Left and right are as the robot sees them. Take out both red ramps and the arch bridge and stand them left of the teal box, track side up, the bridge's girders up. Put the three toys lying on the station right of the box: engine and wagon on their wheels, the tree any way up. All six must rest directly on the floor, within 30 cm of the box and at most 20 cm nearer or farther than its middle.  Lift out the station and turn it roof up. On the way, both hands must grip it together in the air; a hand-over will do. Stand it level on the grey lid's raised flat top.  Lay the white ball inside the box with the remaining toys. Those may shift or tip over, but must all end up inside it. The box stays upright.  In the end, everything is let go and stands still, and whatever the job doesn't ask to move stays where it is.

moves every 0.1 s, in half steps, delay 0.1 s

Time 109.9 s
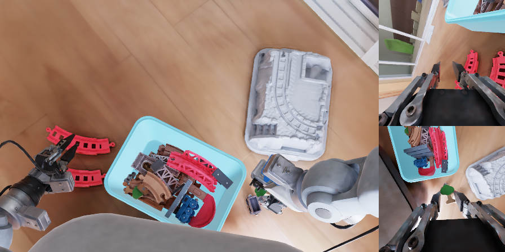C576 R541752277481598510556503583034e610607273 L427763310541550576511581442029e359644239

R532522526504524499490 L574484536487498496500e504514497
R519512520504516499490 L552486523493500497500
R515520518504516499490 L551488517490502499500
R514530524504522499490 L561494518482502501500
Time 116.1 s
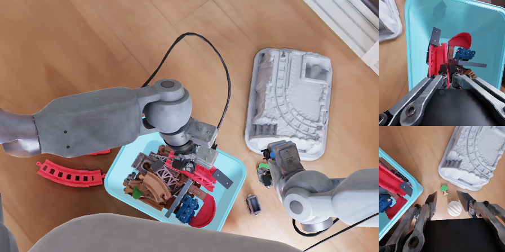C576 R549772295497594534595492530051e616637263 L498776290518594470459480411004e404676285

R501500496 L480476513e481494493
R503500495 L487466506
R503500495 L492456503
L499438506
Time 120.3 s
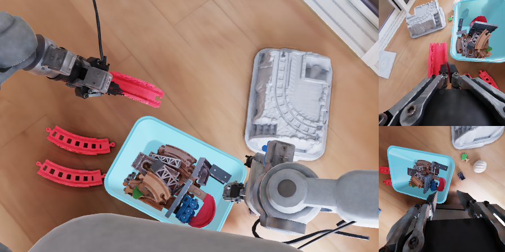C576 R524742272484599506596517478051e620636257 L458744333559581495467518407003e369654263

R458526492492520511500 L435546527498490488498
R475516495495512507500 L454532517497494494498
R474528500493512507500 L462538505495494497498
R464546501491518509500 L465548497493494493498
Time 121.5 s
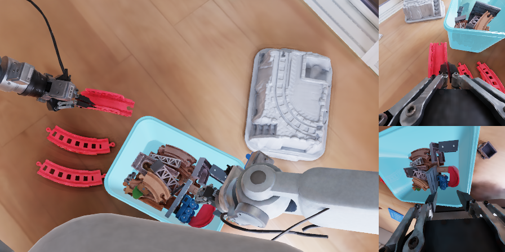C576 R507765269470595497583525450051e611658257 L436771332570571491480507402003e377667264

R477556497 L467564480488494498498
R480552503 L470564488490496499498
R482546505 L479558497496496499498
R488538502 L486548498498496500498
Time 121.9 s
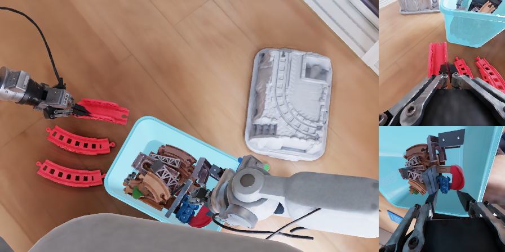C576 R503774268469595497582525448051e607664255 L432781329571569488482502402003e383672267

R494522501e490520489 L487540496
R496508501e496514488 L494530499
R496502503 L498526502
R501500506 L498522500
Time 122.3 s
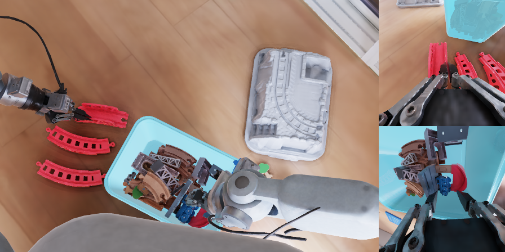C576 R502777268469595496582525449051e605667255 L431789329571569489483501402003e389676270

R501500506 L498518500
R501500504 L498512500
L498512498
L497516496
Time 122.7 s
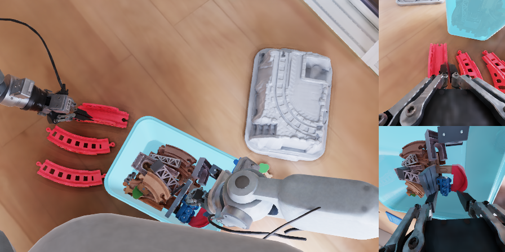C576 R502777268469595497582525449051e605667254 L431791329571569489483502401003e393677273

L497520496
L495516495
L495514495
L495512491
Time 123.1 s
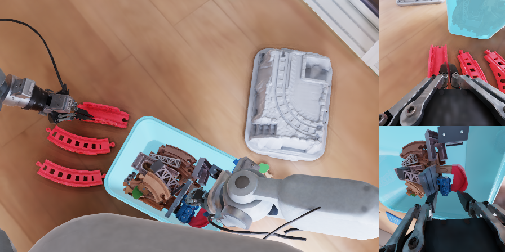C576 R502777268469595497582525449051e605668254 L431792330572569489483503402003e395678274

L494512489
L494512489
L494512489e508504503
L494512489
L494512489
L494512489
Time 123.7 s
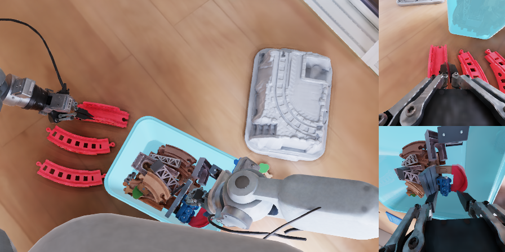C576 R502777268469595497582525448051e605668254 L431792330572569489483503402003e395678275

L494512489
L494512489
L494512489
L494512489
L494512489
R494520499 L494512489496500503521
R488538498500500502500 L494512489496500503521
R481546495 L497506492498500500516
R482546490498500502500 L500502498500500500505
R485534492
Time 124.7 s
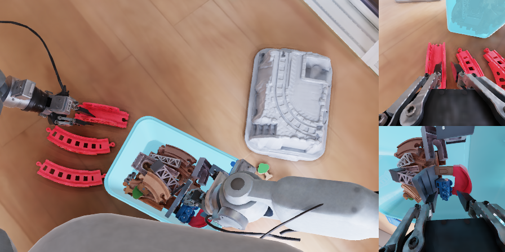C576 R499785268468595498581526448051e602671254 L430794329571569488483501401023e396678275

R491524493
R490518497e491514491 L488484500
R489516495e491516491 L476468501
R492510497500500502460 L470446504
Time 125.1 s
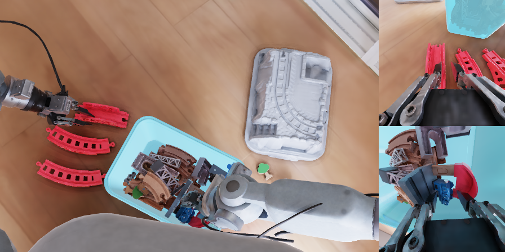C576 R498789268468595497581526448051e600674253 L428791329571569488483501401023e392677273

R495504497500500502460 L482434505
R501506494498500500460 L494446501
R503506493498498498461 L500450500
R503506493500498498461 L496448499
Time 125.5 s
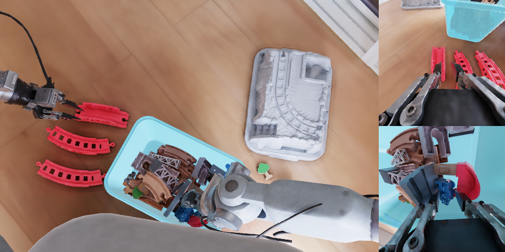C576 R497789268467594498581527448040e600675253 L425781330571570489483501401023e384672269

R503506492500500498461 L494464501
R503506492 L500488500
R503492492 L504500497
R503478492
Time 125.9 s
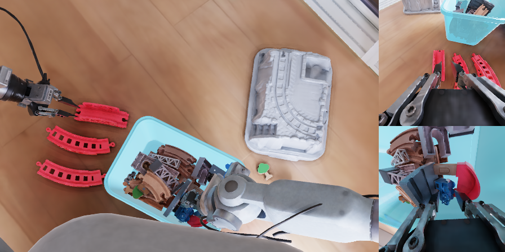C576 R497789268468595498581527448039e600675253 L424775330571569488483501401023e380669266

R501464494498498500462
R498458498498498500473
R494440501500500502473
R492426501500500502473 Le497490507
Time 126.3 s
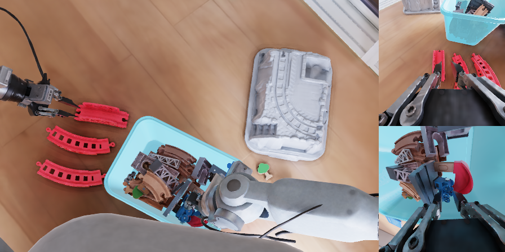C576 R498782267469595497581525448027e602672253 L424775330571569488483501401023e380669266

R494438499 Le495490509
R490440499e515490490 L496500499
R495444497e514492488
R492448499
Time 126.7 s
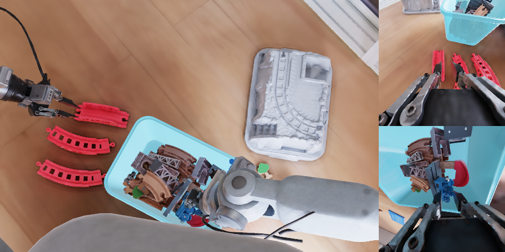C576 R498771267469595497581525448027e605669253 L424775330571569488483501402023e379668267

R492458499
R494470501
R496474499
R498478498
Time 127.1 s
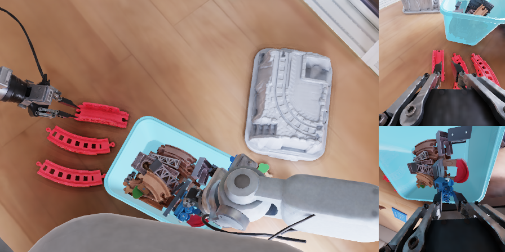C576 R498764267468595497581526448027e607667253 L424776329571569488483501401023e379668267

R496478501
R496480501
R496482501
R496482499
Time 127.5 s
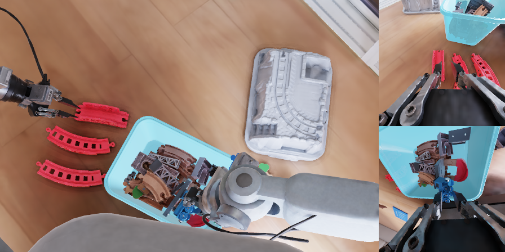C576 R498760268468595497581526448027e608666253 L424775330571569488483501401023e379667267

R498482498
R498488498e503502492
R498494498e501504492
R495496497
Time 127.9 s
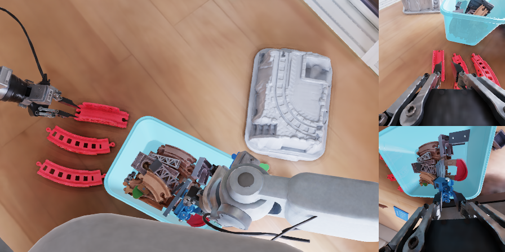C576 R498758268468595497581526448027e608665252 L424775330571569488483501401023e379667267

R496496499
R496496499
R498498498
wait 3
R512490510505492505490
R523482519509484509490
R541474533514478510490
